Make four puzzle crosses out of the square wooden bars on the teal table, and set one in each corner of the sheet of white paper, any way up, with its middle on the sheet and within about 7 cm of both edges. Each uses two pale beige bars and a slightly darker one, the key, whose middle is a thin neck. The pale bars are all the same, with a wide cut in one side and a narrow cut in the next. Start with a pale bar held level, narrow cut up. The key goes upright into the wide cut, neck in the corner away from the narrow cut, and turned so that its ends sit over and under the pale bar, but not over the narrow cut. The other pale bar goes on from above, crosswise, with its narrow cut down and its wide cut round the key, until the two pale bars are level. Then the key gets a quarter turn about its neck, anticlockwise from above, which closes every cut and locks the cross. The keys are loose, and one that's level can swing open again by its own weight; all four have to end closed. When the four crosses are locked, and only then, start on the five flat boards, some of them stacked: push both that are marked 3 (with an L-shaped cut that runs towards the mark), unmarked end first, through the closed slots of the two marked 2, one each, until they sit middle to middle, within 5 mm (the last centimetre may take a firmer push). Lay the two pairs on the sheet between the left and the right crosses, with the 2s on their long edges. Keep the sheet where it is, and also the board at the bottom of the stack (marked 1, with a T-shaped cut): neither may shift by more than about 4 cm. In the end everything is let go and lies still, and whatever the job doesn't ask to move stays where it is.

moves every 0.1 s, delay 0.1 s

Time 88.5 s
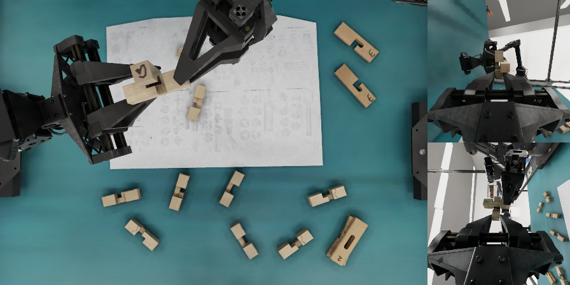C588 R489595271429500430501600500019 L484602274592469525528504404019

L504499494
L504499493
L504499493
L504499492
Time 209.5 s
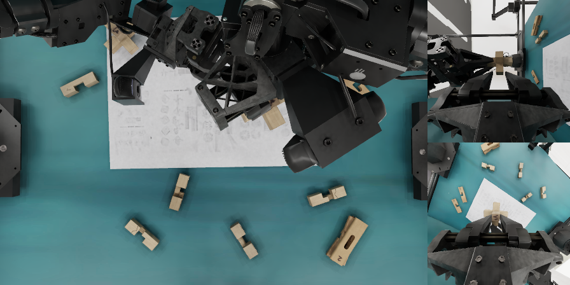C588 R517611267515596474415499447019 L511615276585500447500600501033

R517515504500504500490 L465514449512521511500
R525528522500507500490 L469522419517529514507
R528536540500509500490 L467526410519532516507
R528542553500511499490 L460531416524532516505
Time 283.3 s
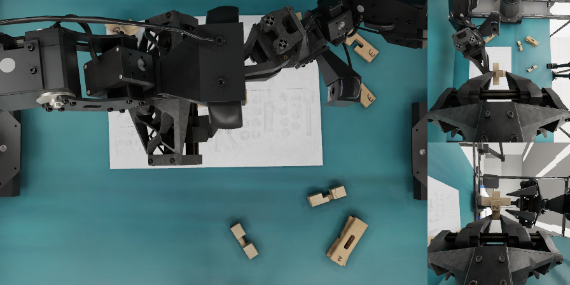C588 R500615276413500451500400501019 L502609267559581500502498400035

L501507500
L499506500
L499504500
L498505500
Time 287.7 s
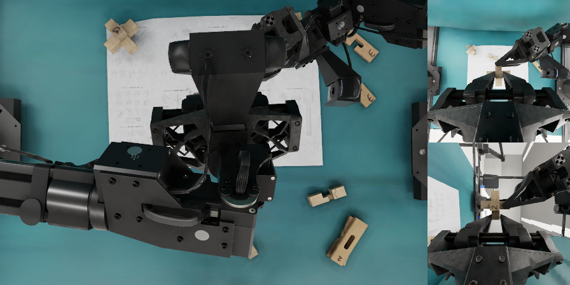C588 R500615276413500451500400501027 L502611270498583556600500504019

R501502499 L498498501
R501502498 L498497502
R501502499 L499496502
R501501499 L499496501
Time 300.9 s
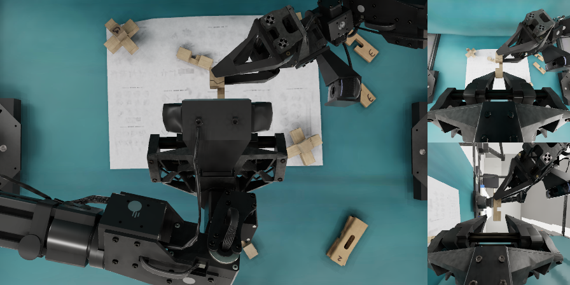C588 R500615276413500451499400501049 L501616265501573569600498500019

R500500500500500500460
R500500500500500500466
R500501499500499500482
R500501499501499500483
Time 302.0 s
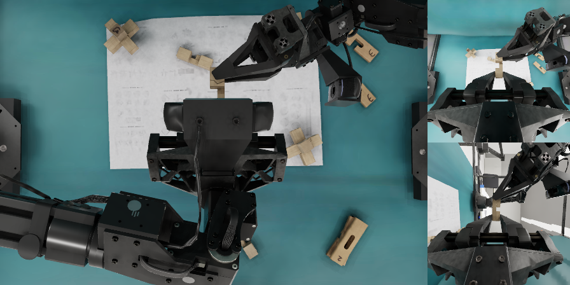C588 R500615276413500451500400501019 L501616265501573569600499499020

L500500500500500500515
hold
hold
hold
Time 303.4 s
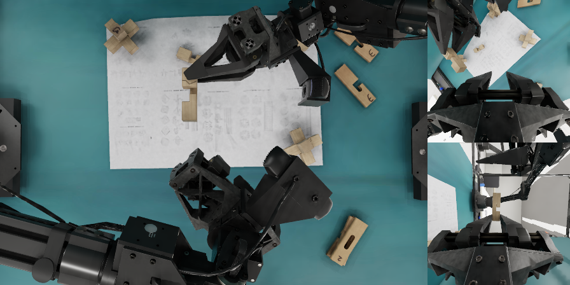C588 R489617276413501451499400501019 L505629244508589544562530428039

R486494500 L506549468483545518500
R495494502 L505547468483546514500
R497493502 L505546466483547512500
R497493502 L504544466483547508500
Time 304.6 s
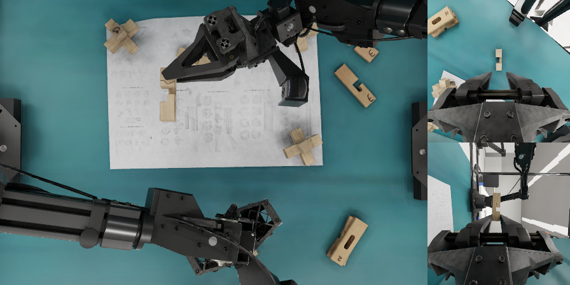C588 R484616276413500451499400501019 L510658215514597479415501447039

L499511498498499503500
L499510498499498502500
L499509498
L499506498
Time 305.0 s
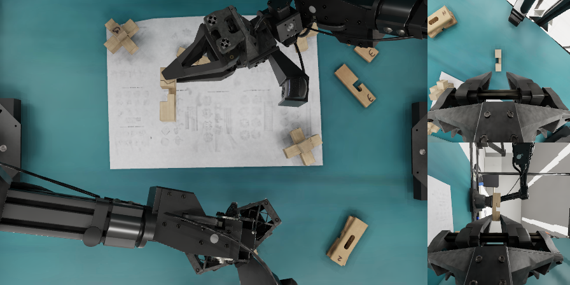C588 R484616276413500451499400501019 L510660214514597478415500448039

L499505498
L499503499
hold
hold
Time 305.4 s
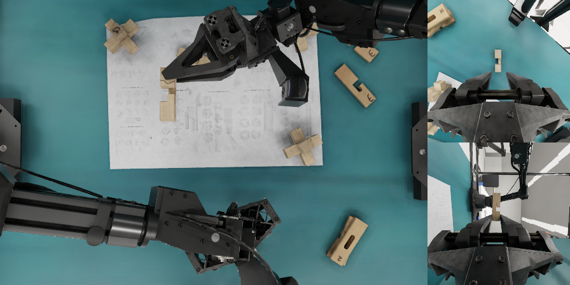C588 R484616276413500451499400501019 L510661214513597478415499447039

hold
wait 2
L503508499
L505517500500499500500
L505522500
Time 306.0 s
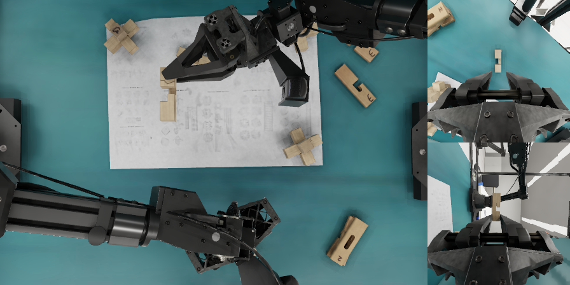C588 R484615276413500451500400501019 L510663214513597478416499446039

L503520499
L502517499
L501515499
L500512500
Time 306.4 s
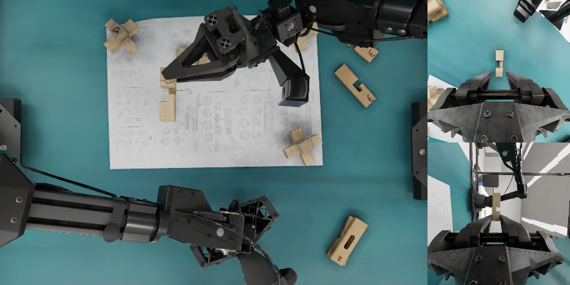C588 R484615276413500451500400501019 L511670214513597478417499445039

L500509500
L500506500
L500504501
hold
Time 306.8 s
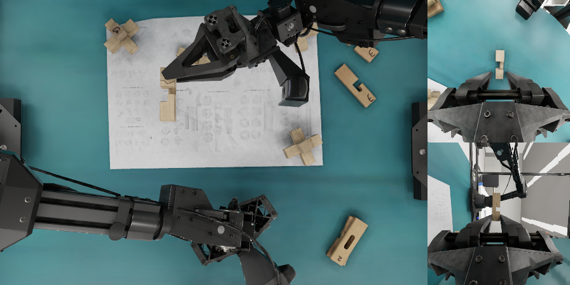C588 R484615276413500451500400501019 L511673214513597478417499445039

hold
hold
hold
L500500500500500500461
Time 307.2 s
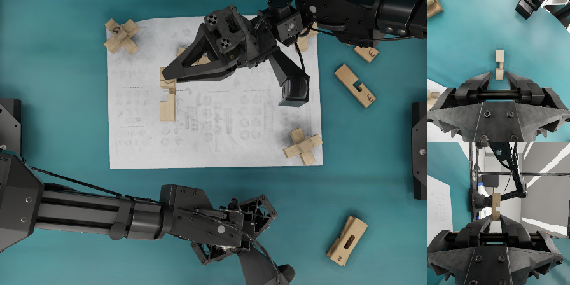C588 R484615276413500451500400501019 L511673214513597478416499445039

L500500500500500500461
L500500500500500500475
L500500500500500500482
L500500500500500500482
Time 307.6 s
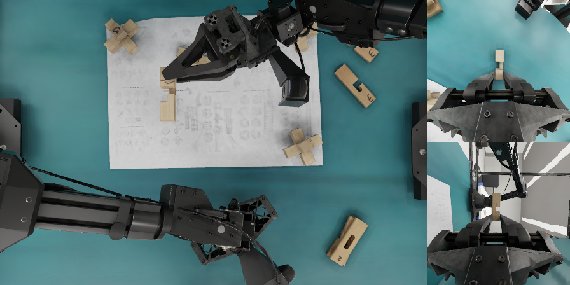C588 R484615276413500451500400501019 L511673214513597478416499445019

L500500500500500500482
L495480501501502501490
L490461503503503502490
L466451512511510505490
L446448520517516507490
L431457528522520510490
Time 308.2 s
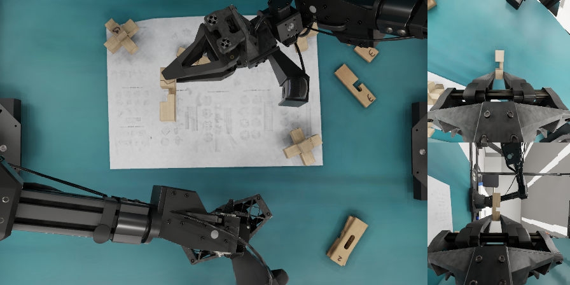C588 R484615276413500451500400501019 L503665218505599485413498451019

L425465532524522511490
L426469539525521511490
L428471544526521511490
L435468552529521512490
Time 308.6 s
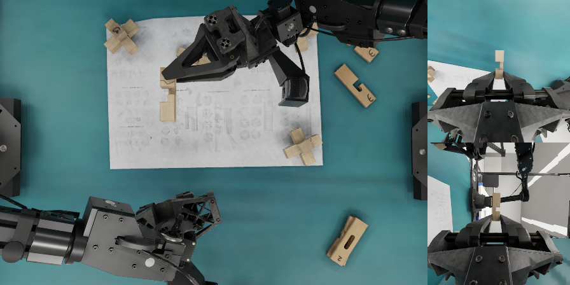C588 R484615276413500451500400501019 L478654231492599514404496474019

L441464558532522512490
L458453563538521511490
L473445565541520510490
L497435557543516507490
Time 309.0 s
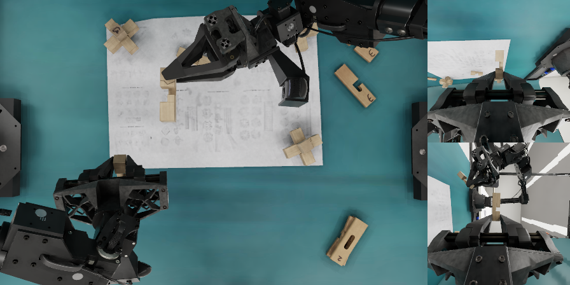C588 R484615276413500451500400501019 L461641251489584554401489497019

L514427550543512504490
L527423537542507501490
L535422527540504499490
L538447515529502498490
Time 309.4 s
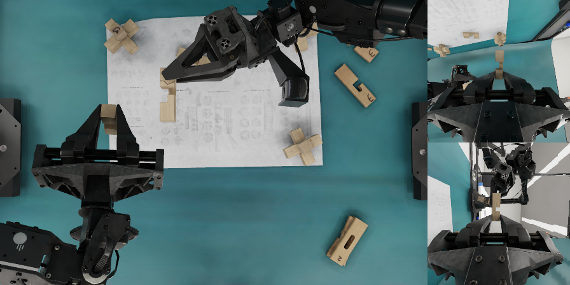C588 R484615276413500451500400501019 L466618268496548588401484504019

L538470508519500498490
L525487504510500499490
L513493503505499499490
L505495502
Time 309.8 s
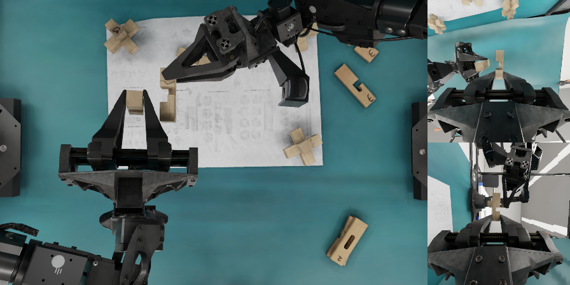C588 R484615276413500451500400501019 L476608270498530595401485503019

L503496501
L502496502
L502497502
L502497501
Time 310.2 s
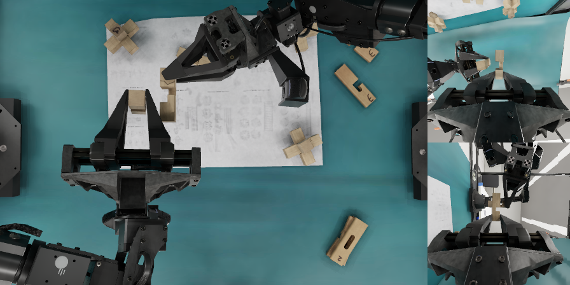C588 R484615276413500451500400501019 L476608270498529596401486502019

L501498501
hold
hold
hold
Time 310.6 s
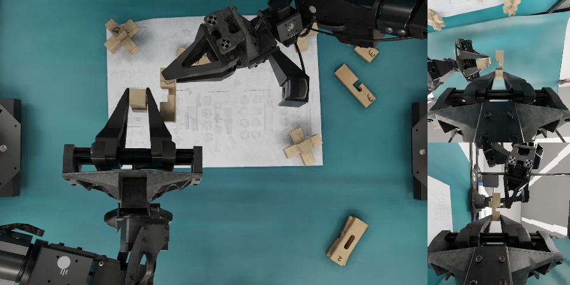C588 R484615276413500451500400501019 L477607270498528596401486502019

hold
L502501501502500499490
L503501502503500499490
L506501502
L508501502
L510500501
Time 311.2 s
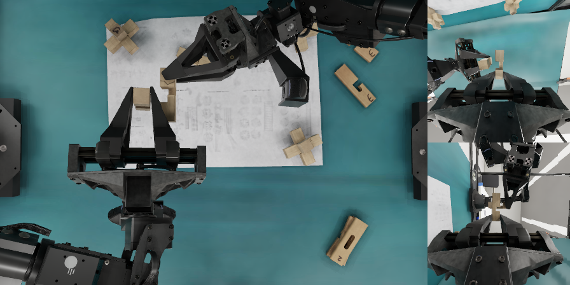C588 R484615276413500451500400501019 L478607271498526597401486502019

L510500501
L508500500
L507500500
L505501500
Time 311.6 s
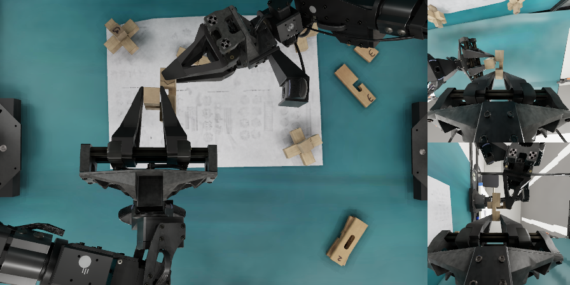C588 R484615276413500451500400501019 L481607271498525597401487501019

L503503500
L502505500
L501506500
L501508500
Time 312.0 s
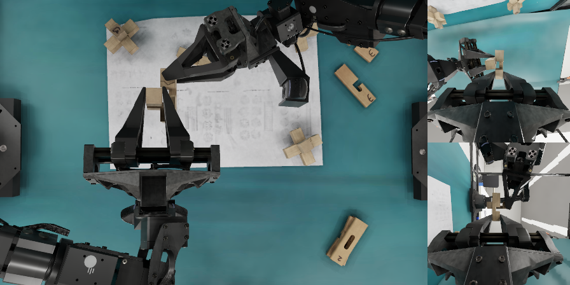C588 R484615276413500451500400500019 L482608271497525597401486501019

L500509500
L500508500500500498490
L500506499
L500505499500501497490
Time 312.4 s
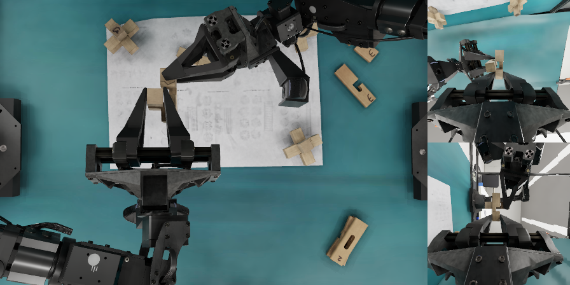C588 R484615276413500451500400501019 L482609271497525597401487500019

L500504500500501495490
L500503500500501495490
L499502499499500495490
L499501499499500497490
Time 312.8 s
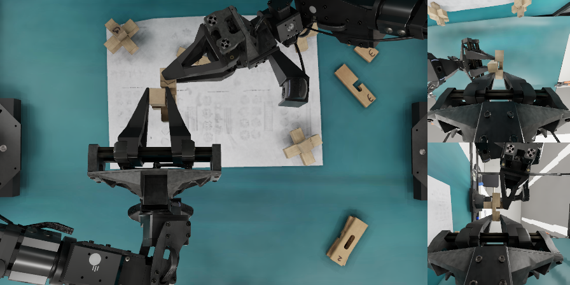C588 R484615276413500451500400501019 L482610271499525597400493500019

L498501499
L498501499
L498501499
L498501499
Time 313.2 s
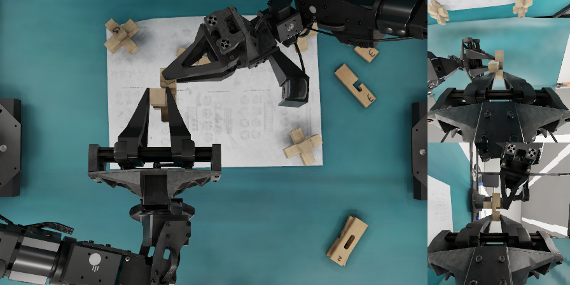C588 R484615276413500451500400501019 L483610271499525597400494500019

L498502499
L498501500
hold
hold
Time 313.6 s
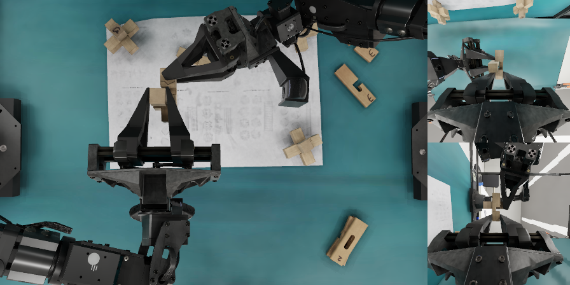C588 R484616276413500451499400501019 L482610271499525597400495501019

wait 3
L500501499500499498490
L500501499500498497490
L502500500500498496490
L504498501500499496490
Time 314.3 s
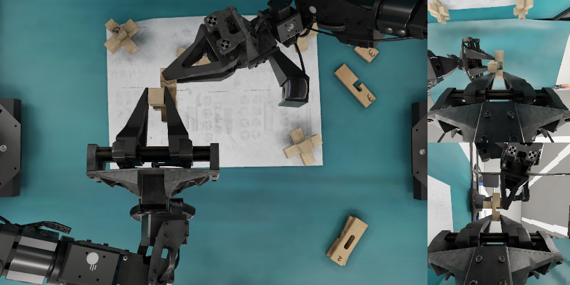C588 R484616276413500451499400501019 L482610271499526597400498499019

L507498500500499497490
L509499500
L510499500
L510499500
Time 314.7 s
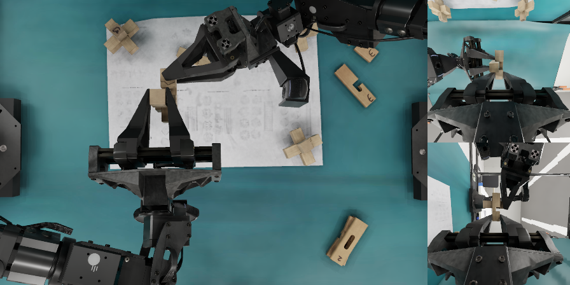C588 R484615276413500451500400501019 L483610271498527596400500498019

L508499497
L507499493
L506499493
L506500494
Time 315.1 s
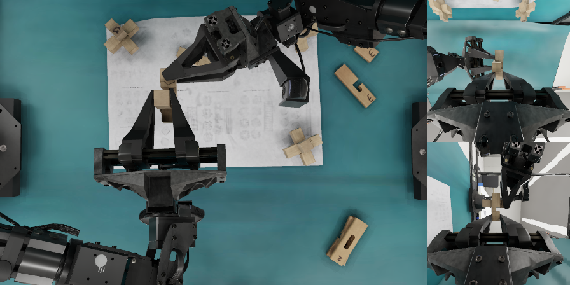C588 R484615276413500451500400501019 L484610270498527596400500497019

L506499495
L505499496
L505499496
L505499496
L505499496
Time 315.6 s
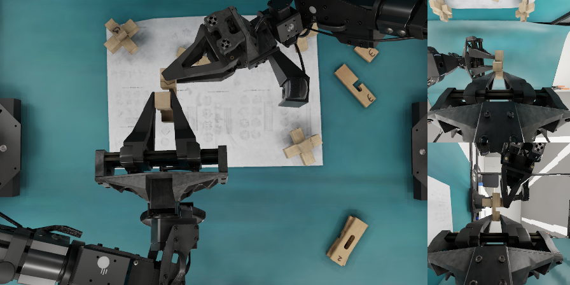C588 R484615276413500451500400501019 L484610270497527596400500497019

L504499497
L502499498
L502499498
L501499498
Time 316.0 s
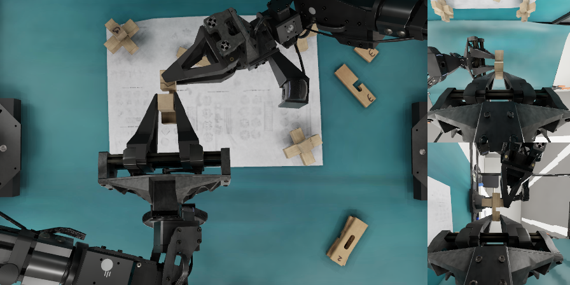C588 R484615275413500451500400501019 L485610269498526597400500498019

hold
R500501502
R500501502
hold
L500499499500501499528
L500500500499500499528
L500500500500500500523
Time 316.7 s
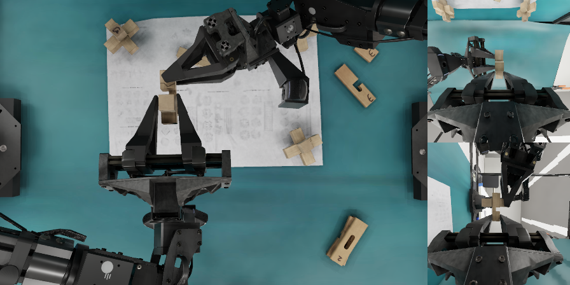C588 R484615276413500451500400501019 L485610268499526597400500499032

L499499504500499500505
R499500497 L498500505
R499500497 L499499505
L499500505
L499499500
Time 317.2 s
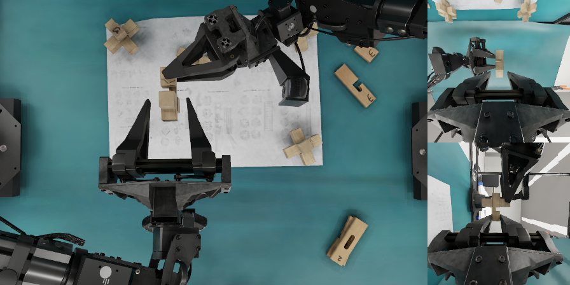C588 R484615276413500451500400501019 L486610268499526597400500499045

L500498495
L500497488
L501496484
L494489479497498493500
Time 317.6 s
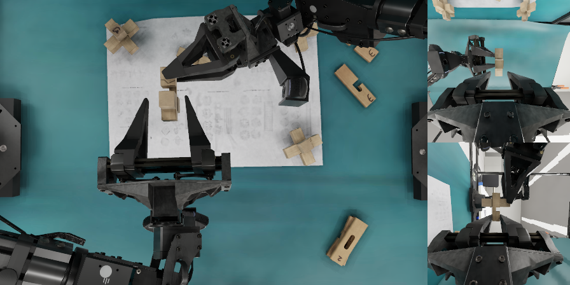C588 R484615276413500451500400501019 L485608266498526597400501497045

L487482476495496486500
L471473493491490472500
L458465512487485460500
R502500488 L451471526486481456495
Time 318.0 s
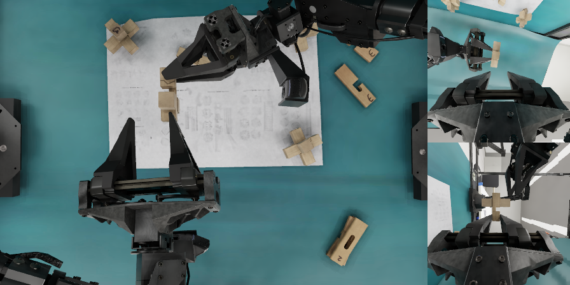C588 R484615276413500451500400501019 L479602262497534594403523489045

R503500478 L449482531487478456495
R506500463 L456500530489474459500
R508500454 L463512526490471461500
R509500451 L472524523491467465500
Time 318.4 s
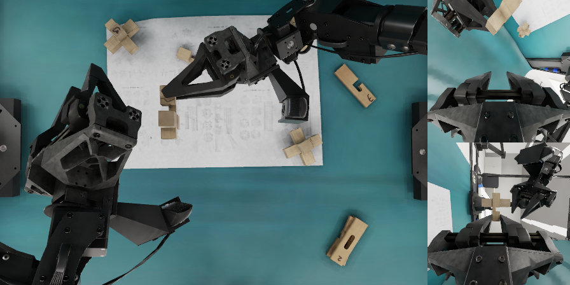C588 R484615266413500451500400500019 L462597274493553584443567453041

R510501452 L477529521492465467500
R510501454 L481535519495462469500
R509501456 L484538518496460471500
R508502465 L486541516498458474500
